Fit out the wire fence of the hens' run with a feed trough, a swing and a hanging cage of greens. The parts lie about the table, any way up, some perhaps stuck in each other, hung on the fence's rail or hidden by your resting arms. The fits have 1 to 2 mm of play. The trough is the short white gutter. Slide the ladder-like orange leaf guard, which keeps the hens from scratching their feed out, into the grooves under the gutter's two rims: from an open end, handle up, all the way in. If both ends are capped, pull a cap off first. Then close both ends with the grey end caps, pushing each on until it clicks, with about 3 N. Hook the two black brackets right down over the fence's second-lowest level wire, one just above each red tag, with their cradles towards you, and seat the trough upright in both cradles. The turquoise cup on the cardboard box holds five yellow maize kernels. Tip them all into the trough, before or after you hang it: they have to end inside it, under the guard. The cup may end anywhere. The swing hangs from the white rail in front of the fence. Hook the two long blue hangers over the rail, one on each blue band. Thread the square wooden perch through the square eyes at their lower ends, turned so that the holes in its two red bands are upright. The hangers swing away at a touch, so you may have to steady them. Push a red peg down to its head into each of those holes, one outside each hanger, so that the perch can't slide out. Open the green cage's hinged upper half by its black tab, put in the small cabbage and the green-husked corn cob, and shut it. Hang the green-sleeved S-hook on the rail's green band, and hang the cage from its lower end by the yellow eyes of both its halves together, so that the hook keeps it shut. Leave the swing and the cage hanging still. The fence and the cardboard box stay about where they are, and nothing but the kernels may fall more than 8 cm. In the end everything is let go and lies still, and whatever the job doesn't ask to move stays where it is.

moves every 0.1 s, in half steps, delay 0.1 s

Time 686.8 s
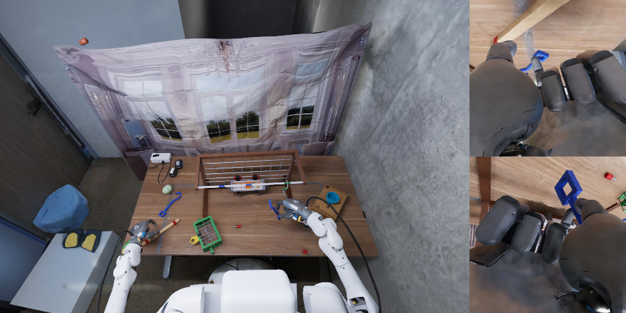C551 R547788386458591497504499400007e614761270 L376819375520596517436499577030e393741247

R436480510499500517495
R425476510501498518495
R447482508501498513495
R447482508501500516495
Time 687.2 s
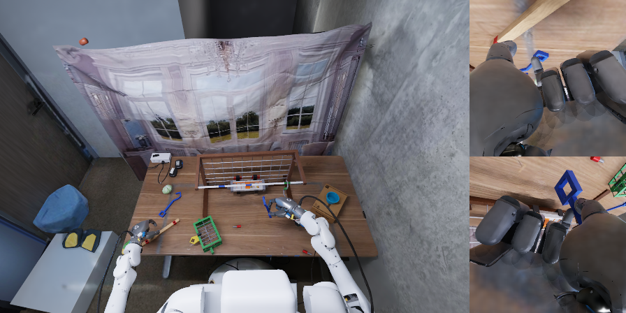C551 R535785388449586497504499400007e609765274 L376819375520596517436499577030e393741247

R439480510501502518495
R429480508499500520495
R446484506501498513495
R457486507500500511495e487508515
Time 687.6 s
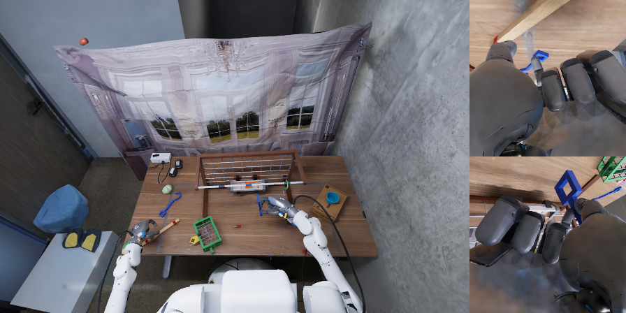C551 R524781389439579497504499400007e604769276 L376819375520596517436499577030e393741247

R463490507500500511495
R463490504500500508495
R469492504500500508495
R474492505501500507495
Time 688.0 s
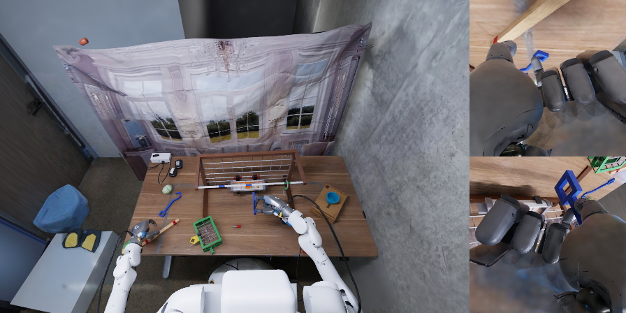C551 R517779390434575496504499400007e601771278 L376819375520596517436499577030e393741247

R480494505
R483494505500500503495
R486494505501500504495
R486494505500500506495
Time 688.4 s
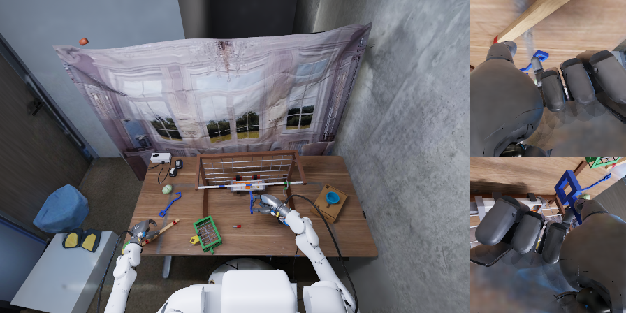C551 R513778390431573496504499400007e599772279 L376819375520596517436499577030e393741247

R484496504
R490498504
R494498503
R498498504
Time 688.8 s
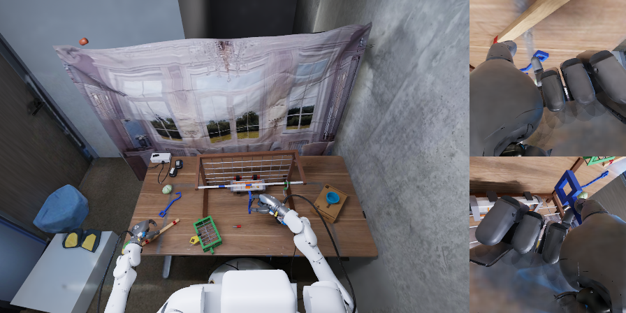C551 R511777390430571496504498400007e598773280 L376819375520596517436499577030e393741247

hold
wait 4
R499500525500502503495
R498500551
R496500558
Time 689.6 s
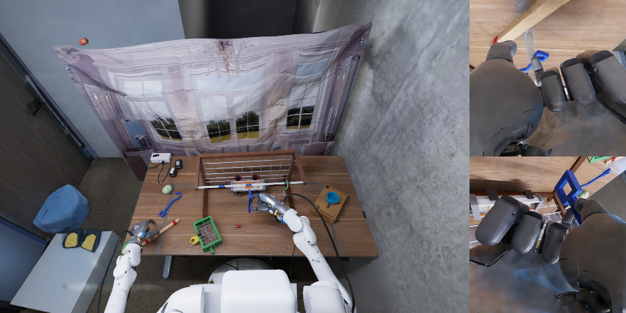C551 R510778394429571496503498400007e597773282 L376819375520596517436499577030e393741247

R495500551
R494504544
R497504541
R496502525
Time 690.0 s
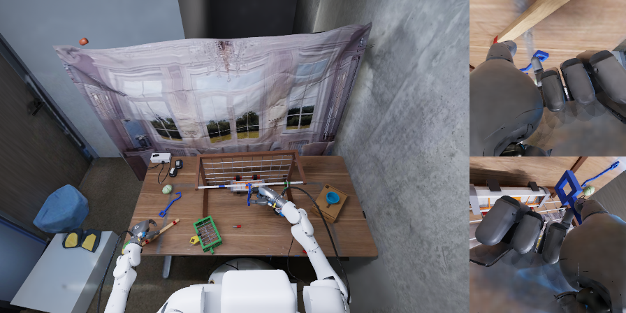C551 R510779403429570497503498400007e595772290 L376819375520596517436499577030e393741247

R498506518
R496512517
R499510514
R498510507
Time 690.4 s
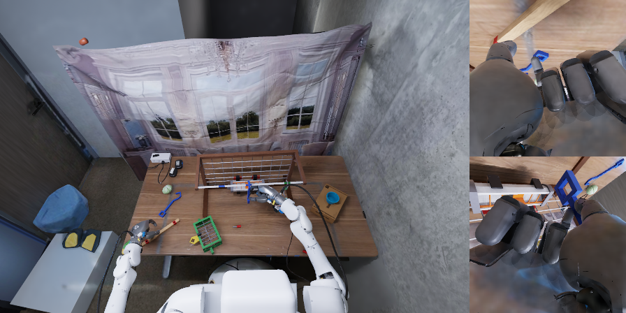C551 R510781408429570497503499400007e594772294 L376819375520596517436499577030e393741247

R497512503
R499514501
R499514501
R500516500
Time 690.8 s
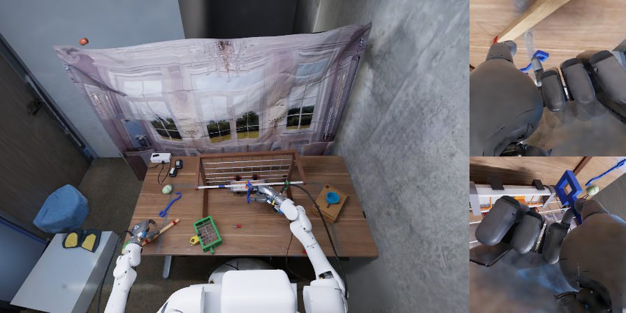C551 R510783408429570497503499400007e593772294 L376819375520596517436499577030e393741247

R499516499
R500512497
R499506496
R499504499
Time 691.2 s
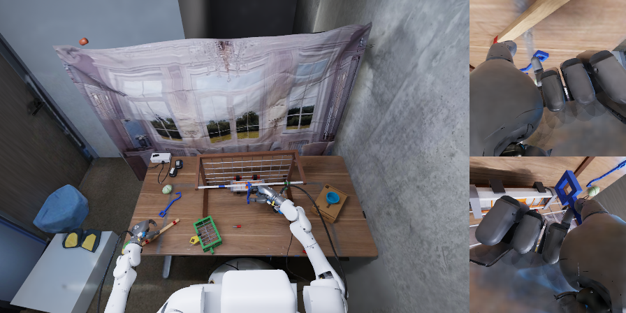C551 R510785409429570497503499400007e593772294 L376819375520596517436499577030e393742247

R499502499
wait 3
L500530500501498504500
L500560497505496509500
L503566494505496506500
L506558497
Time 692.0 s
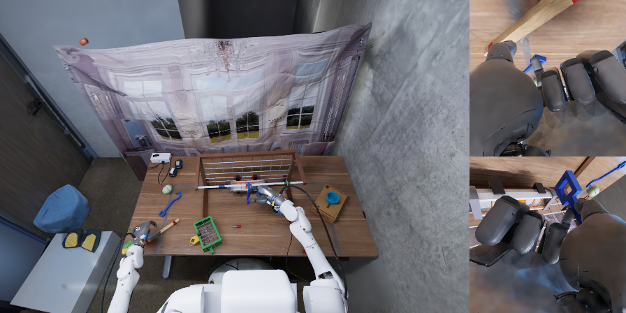C551 R509785408429570497503499400007e593772294 L375825375515597520435494576030e394744248

L505548506503500500500
L507538507
L507532507
L505518506
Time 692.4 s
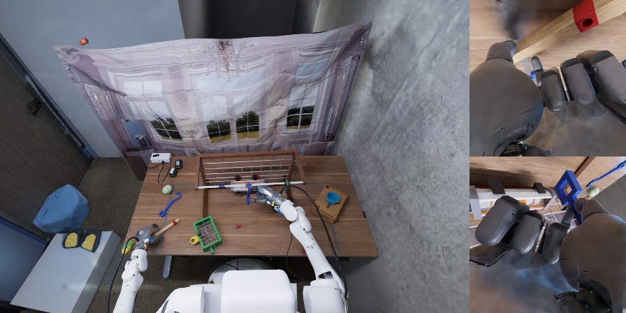C551 R509785408429570497503499400007e593772294 L376834375515597521435493576030e396748250

L503510506
L503506503501500501469
L501504501501500501469
L501476501500498500487
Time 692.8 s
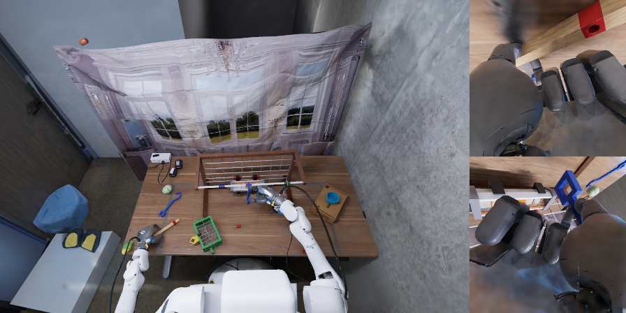C551 R509785408429570497503499400007e593772294 L377836376514597522435492576016e397749251

L500448500499498499487
L501428501501500499487
L499426501
L499456499
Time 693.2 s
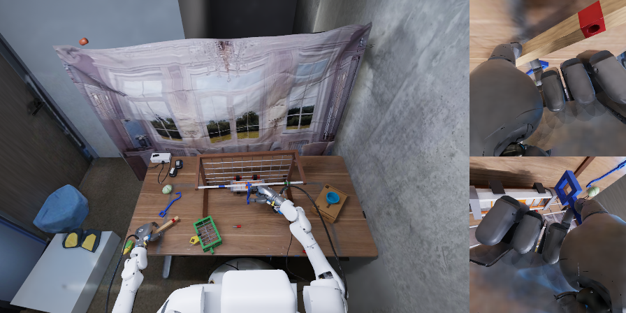C551 R509785408429570497503499400007e593772294 L377827376515596522434493575016e395746248

L499482499
hold
hold
hold
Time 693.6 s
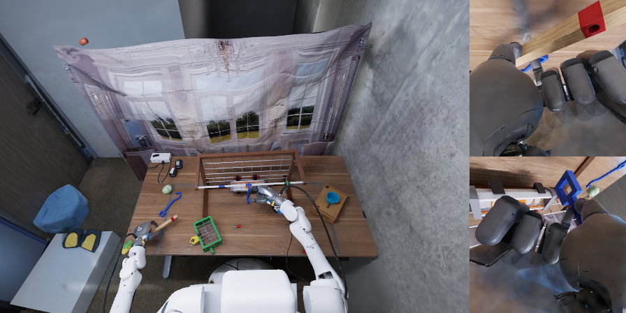C551 R509785408429570497503499400007e593772294 L377823376515596522434493575016e395744246

hold
L528492510500506500490
L554484518499512501490
L573480523501514501490
L546488515501508501490
L548488513500508500490
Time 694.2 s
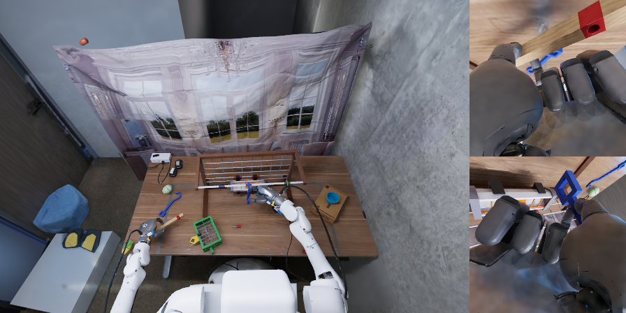C551 R509785408429570497503499400007e593772294 L386820379516596521439493579016e394744247

L556482519500512500490
L573476526500516500490
L545486516500510500490
L546486517501508501490
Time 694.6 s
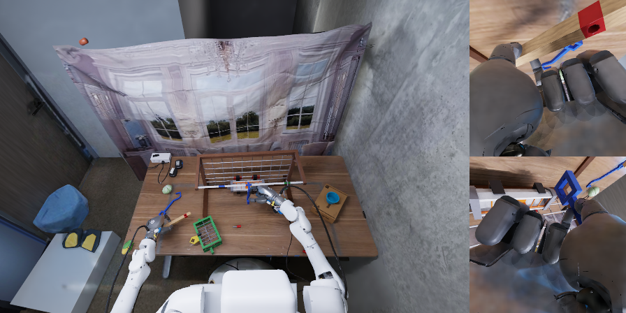C551 R509785408429570497503499400007e593772294 L397817382517597519445493583016e393743249

L557484518500510500490
L575476523501514499490
L546484517503510500490
L546486517501510501490
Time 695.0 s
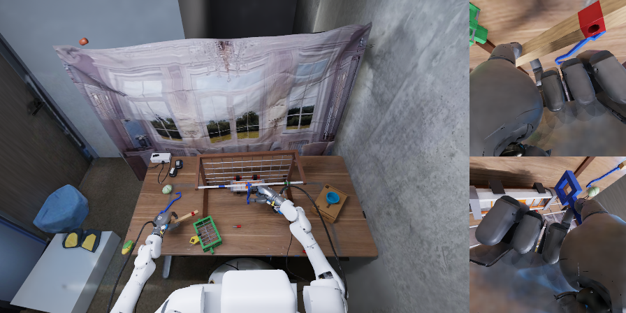C551 R509785408429570497503499400007e593772294 L407814385519597518451493587016e393743251

L557484521500512500490
L574476524500514500490
L546482517501508501490
L546482517503510500490
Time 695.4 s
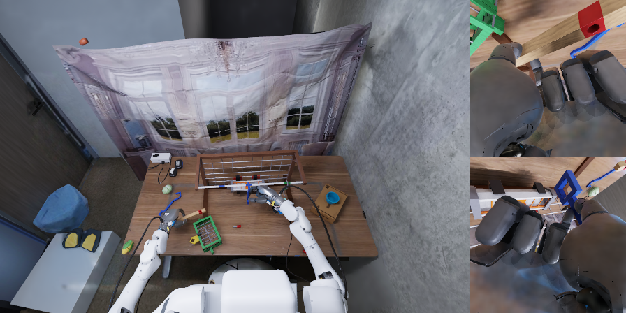C551 R509785408429570497503499400007e593772294 L418811388520597517457493590016e392744255

L556484519500512500490
L571478524500514500490
L546482517503508500490
L546482517503508500490
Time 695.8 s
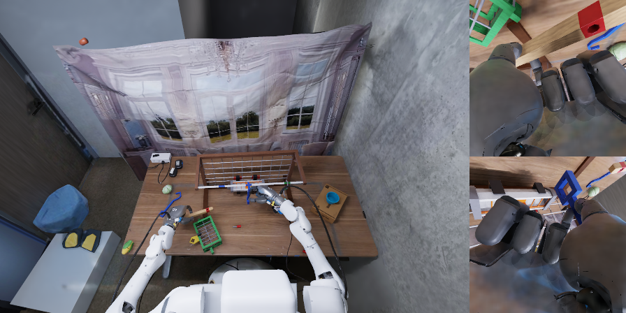C551 R509785408429570497503499400007e593772294 L428808391521597515464493593016e391744260

L557482521500510500490
L574474524500514500490
L547480519503510500490
L546482517503510500490
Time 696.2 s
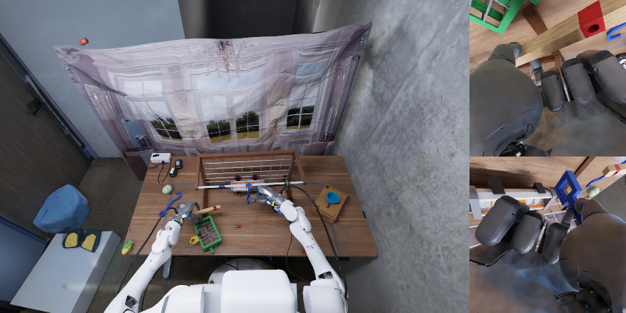C551 R509785408429570497503499400007e593772294 L439805395522597514470494595016e391746265

L557482521501512501490
L570476526501514501490
L546480520503508500490
L547482519501508499490
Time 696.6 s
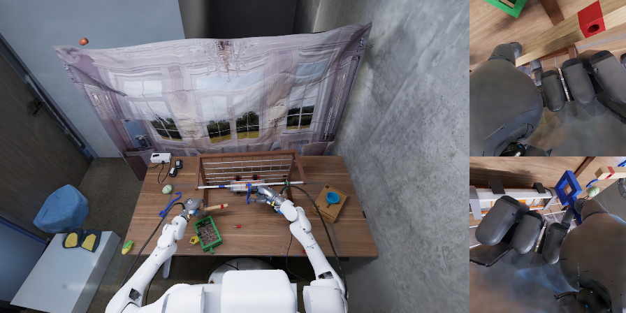C551 R509785408429570497503499400007e593772294 L449802398522597512477493597016e392747271

L559482519500510500490
L568476524501512499490
L549478520501510499490
L539484516501508499490e504502528
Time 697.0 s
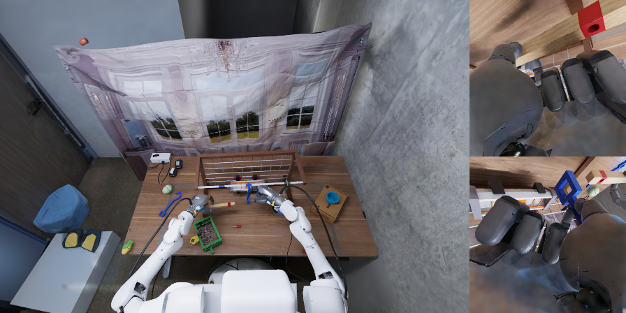C551 R509785408429570497503499400007e593772294 L459800401523597510483494598016e394750278

L535486514503506500490
L533488513501506501490
L529488511
L525490510501504499490
